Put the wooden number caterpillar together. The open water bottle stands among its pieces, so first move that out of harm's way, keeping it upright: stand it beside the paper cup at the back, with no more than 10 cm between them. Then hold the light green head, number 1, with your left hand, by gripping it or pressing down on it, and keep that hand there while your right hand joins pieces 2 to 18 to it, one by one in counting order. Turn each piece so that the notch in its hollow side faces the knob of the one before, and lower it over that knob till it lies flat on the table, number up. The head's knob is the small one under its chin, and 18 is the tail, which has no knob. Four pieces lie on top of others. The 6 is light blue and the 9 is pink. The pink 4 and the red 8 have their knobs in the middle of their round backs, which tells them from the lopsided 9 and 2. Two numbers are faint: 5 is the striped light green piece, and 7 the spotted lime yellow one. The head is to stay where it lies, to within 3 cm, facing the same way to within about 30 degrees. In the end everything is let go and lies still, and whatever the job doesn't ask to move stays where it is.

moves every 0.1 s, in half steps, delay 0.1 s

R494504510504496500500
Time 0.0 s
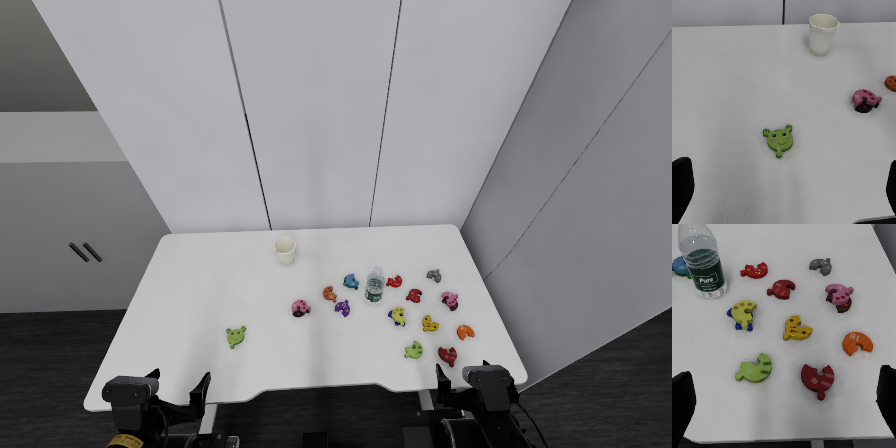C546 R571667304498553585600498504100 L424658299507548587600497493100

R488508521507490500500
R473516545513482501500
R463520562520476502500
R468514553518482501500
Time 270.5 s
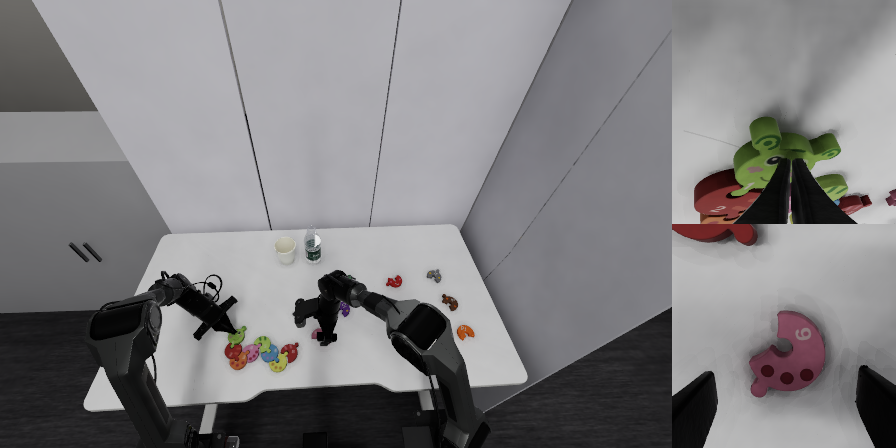C546 R493711341486598488487510599076 L426716344552584484565473571000

R496490502519384518500 L498508496
R496486502518398517500 L498508496
R498486503514414515500 L498508496
R497486505510450511500 L498508496
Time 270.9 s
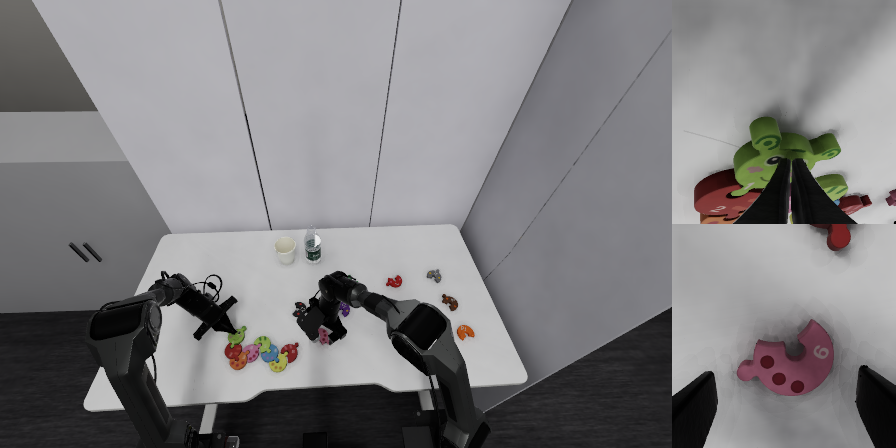C546 R493712341486598488431499572076 L426716344552584484565473571000

R498486503505476508500 L498508496
R498486503501494505500 L498508496
R498486503 L498508496
R498488503 L498508496
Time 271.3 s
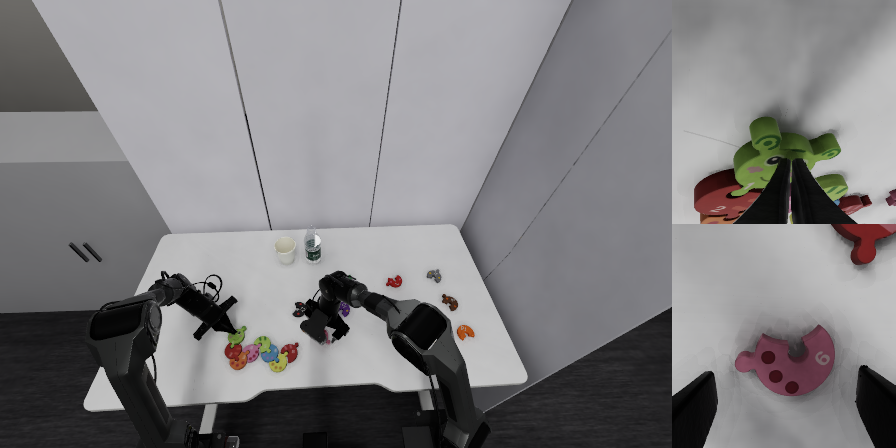C546 R493712341486598488420496560076 L426716344552584484565473571000

R498486503 L498508496
R498488503 L498508496
R499492502 L498508496
R497496501 L498508496
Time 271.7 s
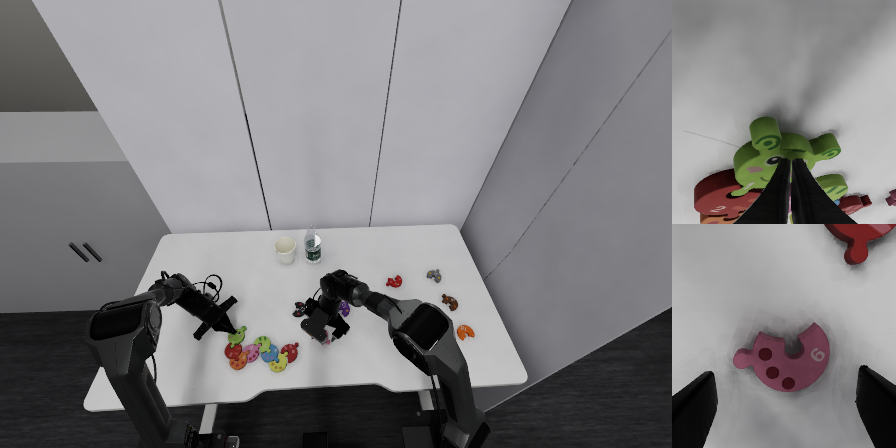C546 R493710342484598488420494560076 L426716344552584484565473571000

L498508496
L498508496
L498508496
R493512491498500499500 L498508496
R487524483497498498500 L498508496
R487538483494498494500 L498508496
R491550483491498492500 L498508496
R494544487492500493500 L498508496
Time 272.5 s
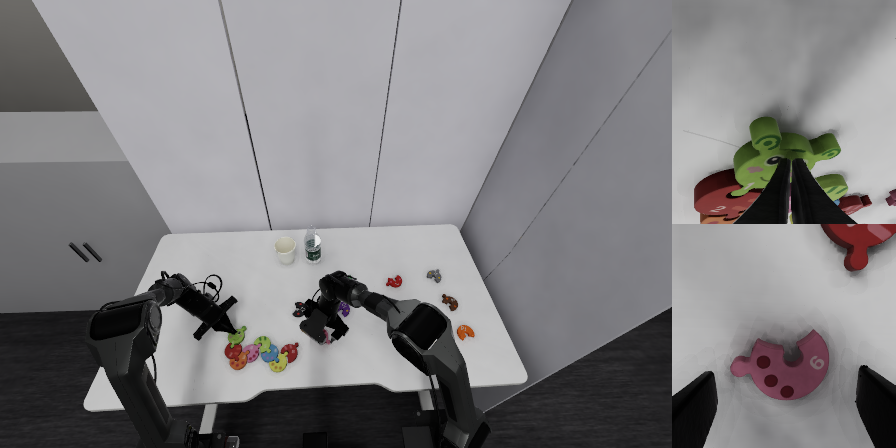C546 R492712341484598487420495560076 L426716344552584484565473571000

R495530492496500495500 L498508496
R493520496 L498508496
R493514496 L498508496
R493512496 L498508496
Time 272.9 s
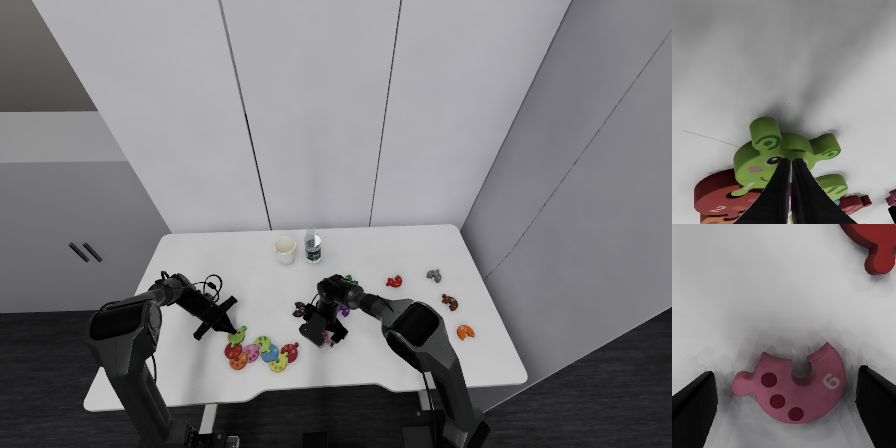C546 R492717340487598484420499560076 L426716344552584484565473571000

R493510496 L498508496
R493510496 L498508496
R494510494498500496492 L498508496
R496508495498500496492 L498508496
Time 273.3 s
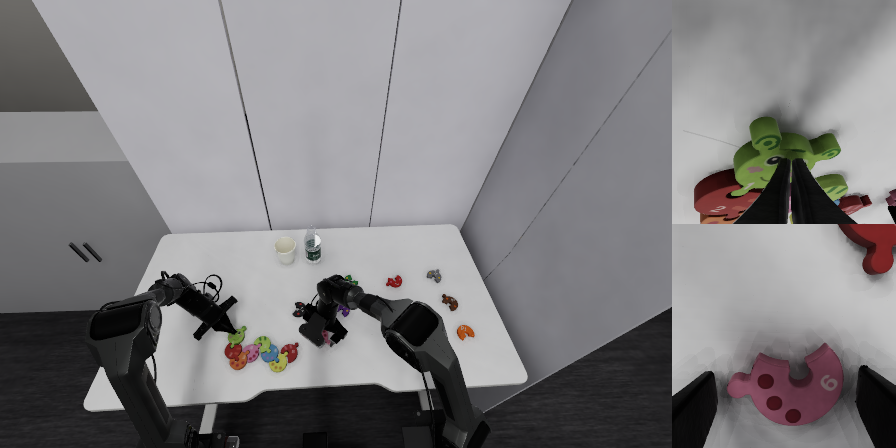C546 R492717340486598485420498560075 L426716344552584484565473571000

R496506495498500499485 L498508496
R500504496498500499485 L498508496
R501502498498500499485 L498508496
R501502498499500497485 L498508496
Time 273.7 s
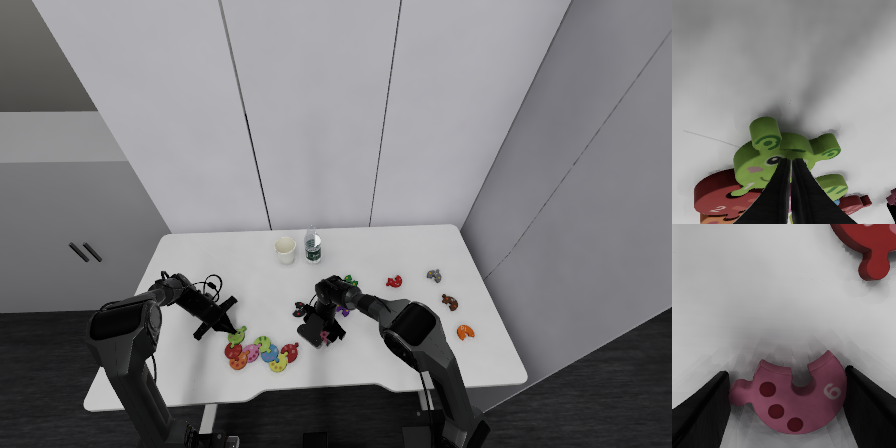C546 R491718340487598485420499560061 L426716344552584484565473571000

R501502498498500499492 L498508496
R504502498498500499492 L498508496
R504494498500498500492 L498508496
R504486498502498501490 L498508496
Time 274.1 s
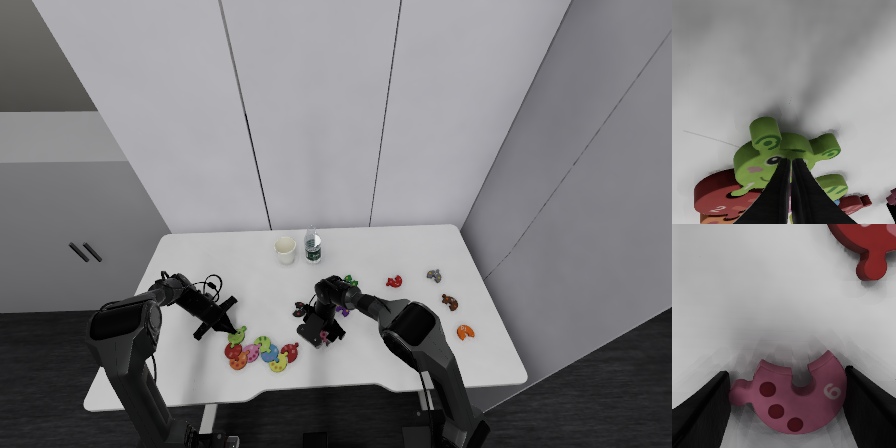C546 R491718340487598485420499561061 L426716344552584484565473571000

R504472498505500503490 L498508496
R504458498506500506490 L498508496
R504464498504500505490 L498506496
R503476499 L498508496
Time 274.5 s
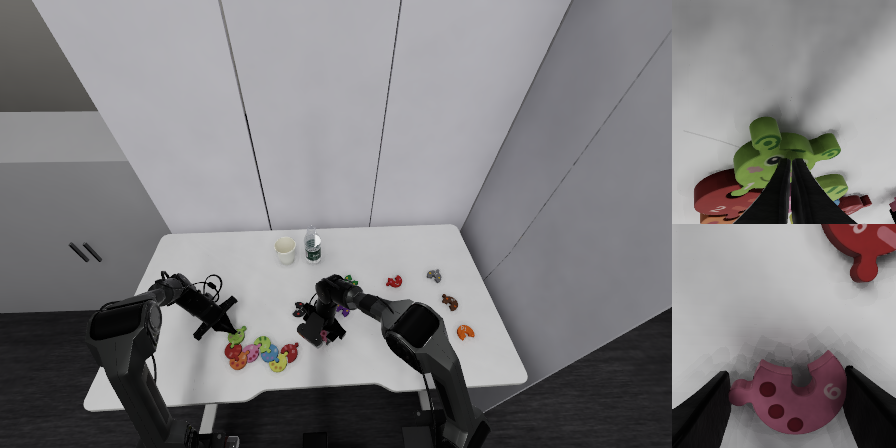C546 R491715340485598486420496560061 L426716344552584484565473571000

R504488498 L498508496
R505492499 L498508496
R505492499 L498508496
R504492498 L498508496
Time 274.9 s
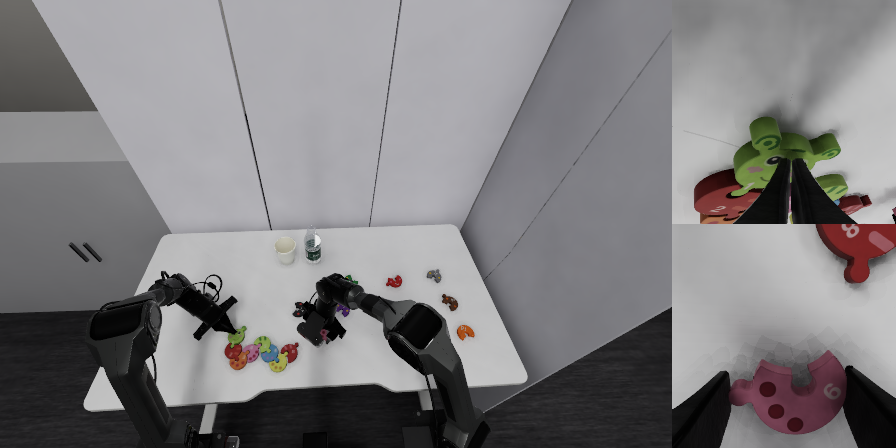C546 R491713340485598487420496560061 L426716344552584484565473571000

R504492498 L498508496
R503496499 L498508496
L498508496
L498508496
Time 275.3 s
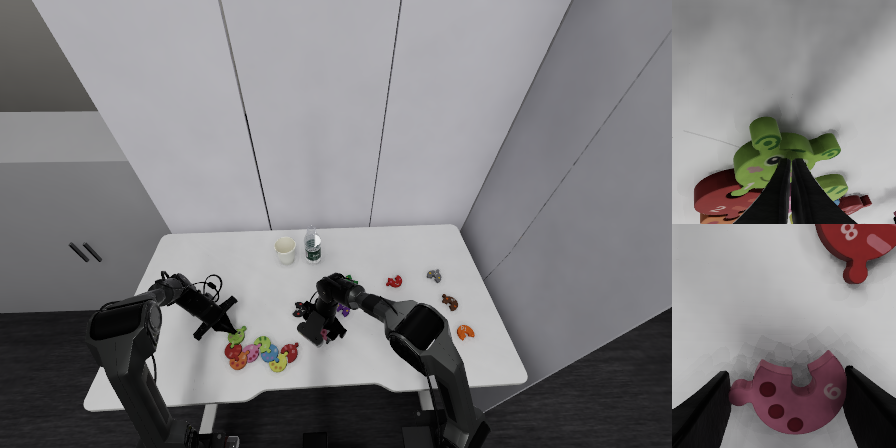C546 R491712340484598487420495560061 L426716344552584484565473571000

L498508496
R491496495501502498490 L498508496
R482492491501504498490 L498508496
R464486483503510495490 L498508496
R447480480504516493490 L498508496
R434476477506520494490 L498508496
R437480476506522494490 L498508496
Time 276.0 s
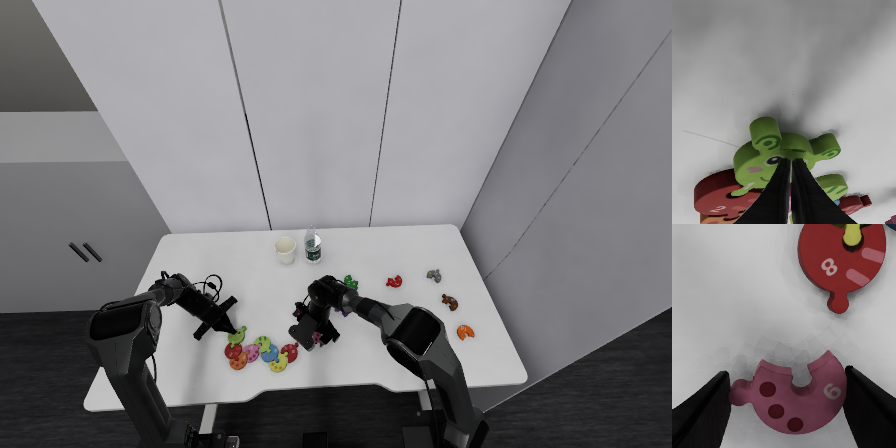C546 R485710336486598488424497565061 L426716344552584484565473571000

R449488481506520494490 L498508496
R457492486505518496490 L498508496
R464494490505514496490 L498508496
R469496493504512498490 L498508496
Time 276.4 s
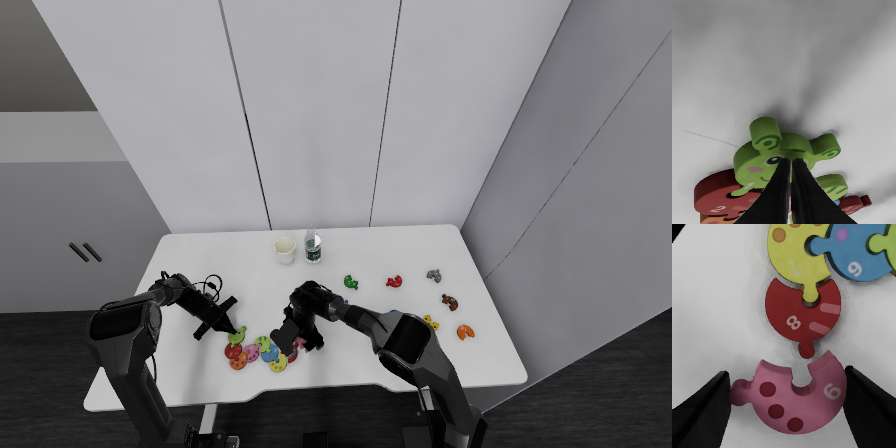C546 R478707332487599492430497571061 L426716344552584484565473571000

R479504499504508498490 L498508496
R488514504 L498508496
R495520509 L498508496
R497520512 L498508496
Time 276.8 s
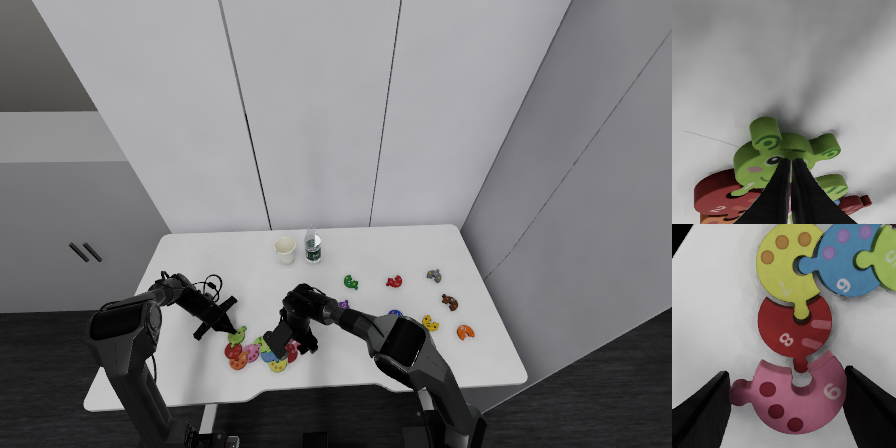C546 R475707331489599493434497575061 L426716344552584484565473571000

R497516512 L498508496
R498518511 L498508496
R498520511 L498508496
R499520513 L498508496
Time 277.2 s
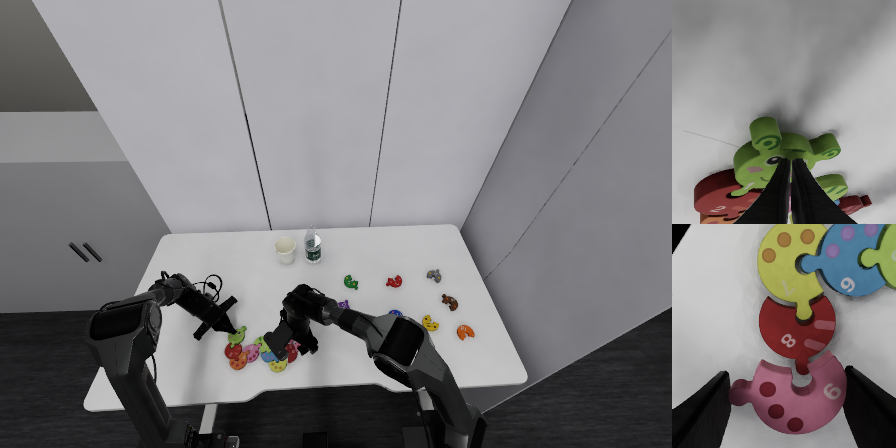C546 R475708331489599493434498575061 L426716344552584484565473571000

R499520513 L498506496
R499518513 L498508496
R499514513 L498508496
R499512513 L498508496
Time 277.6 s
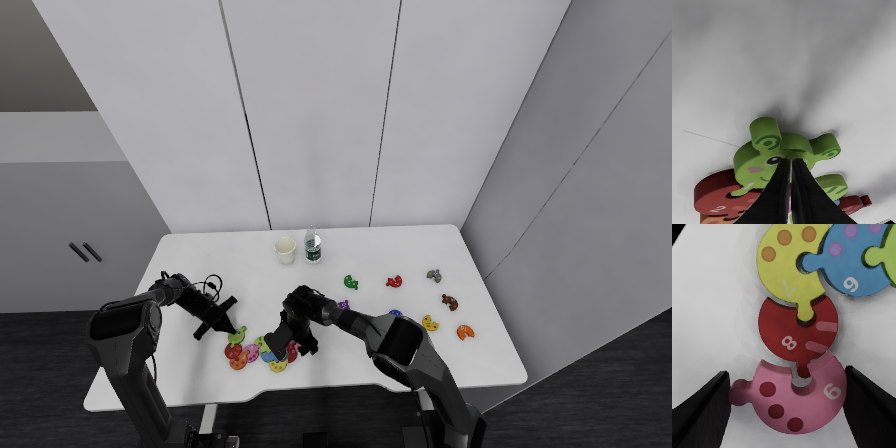C546 R475709331489599493434498575061 L426716344552584484565473571000

R499512513 L498508496
R499512513 L498508496
R498508511 L498508496
R500504507 L498508496
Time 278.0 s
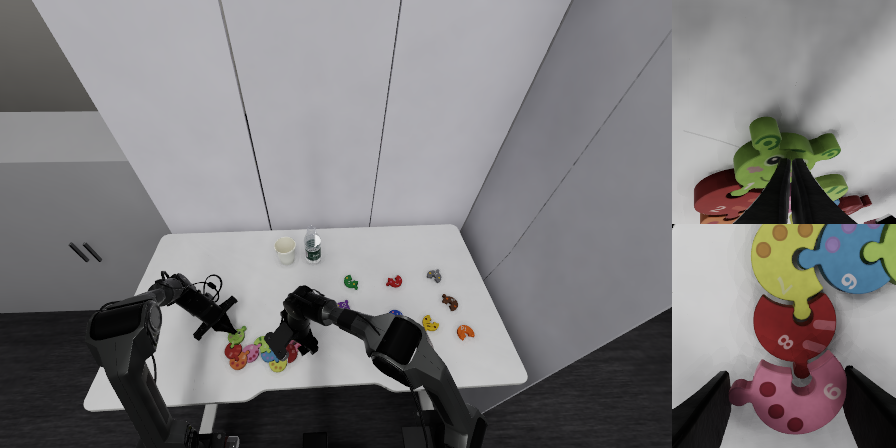C546 R475710332489599493434498575061 L426716344552584484565473571000

L498508496
L498508496
L498508496
L498508496
L498508496
R502500501 L498508496
R503502502 L498508496
R504504505 L498508496
R505506503 L498508496
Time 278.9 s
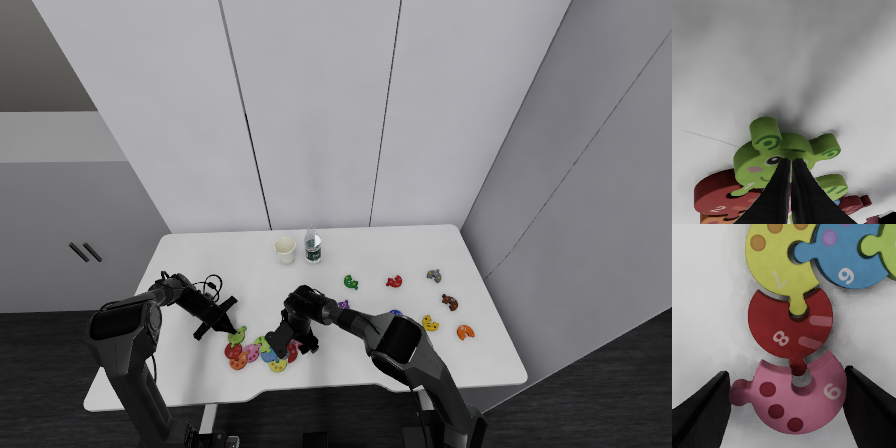C546 R475711333489599494434497575061 L426716344552584484565473571000

R503508502 L498508496
R503510502 L498508496
R502508501 L498508496
R502506501 L498508496
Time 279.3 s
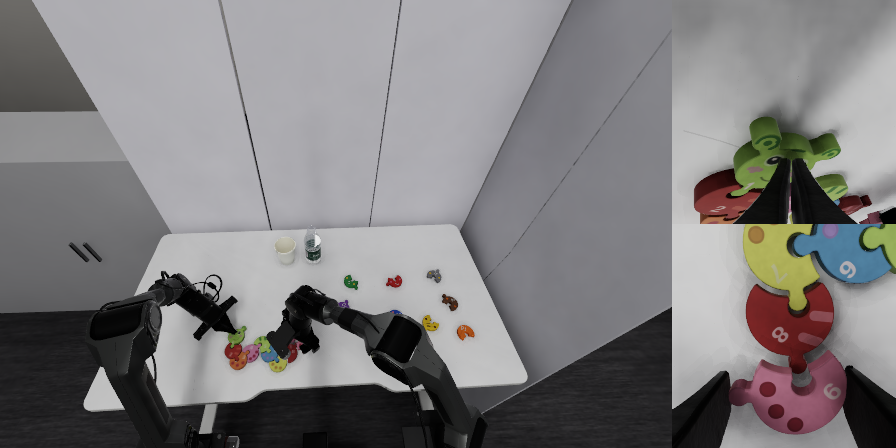C546 R476712333489599494434497575061 L426716344552584484565473571000

L498508496
L498508496
L498508496
L498508496
L498508496
L498508496
R501502498 L498508496
R501506498 L498508496
R500508500 L498508496
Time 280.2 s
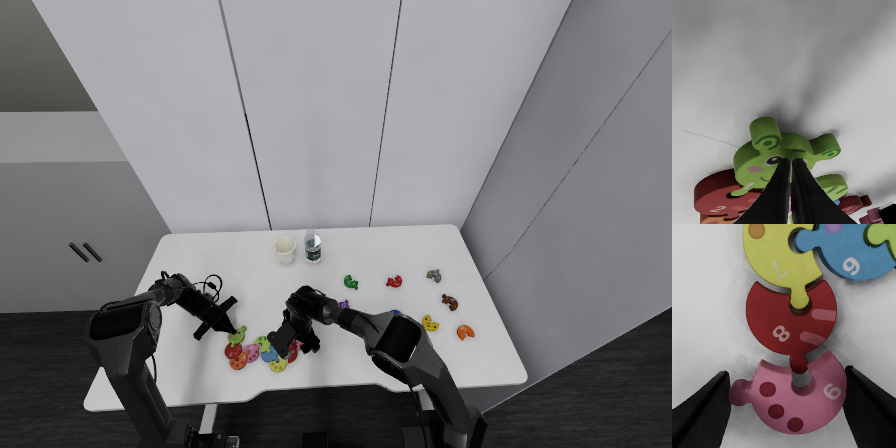C546 R476713333489599494434497575061 L426716344552584484565473571000

R500510500 L498508496
R498508499 L498508496
R500506500 L498508496
R498504499 L498508496
